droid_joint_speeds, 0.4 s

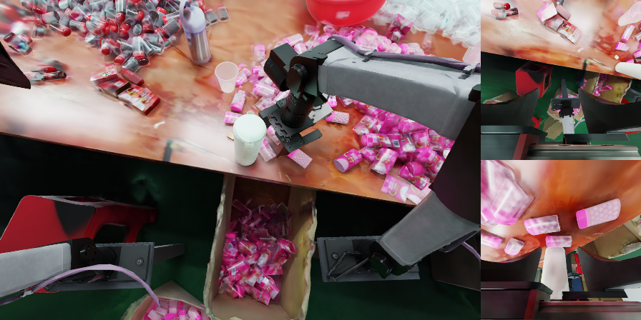R joints 31 112 81 -59 -1 92, 287 -100 50, -2 2 -100, -88 -48 1, 80. L joints 10 85 110 -87 6 10, 276 356 311, 48 -2 -88, -3 -100 1, 87. Camera 52 1 558, 34 -2 -94, -3 -100 1

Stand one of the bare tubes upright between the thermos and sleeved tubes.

[-0.05, 0.03, -0.05, 0.07, -0.14, -0.03, 0.08, 0.00, 0.00, 0.00, 0.00, 0.00, 0.00, 0.00]
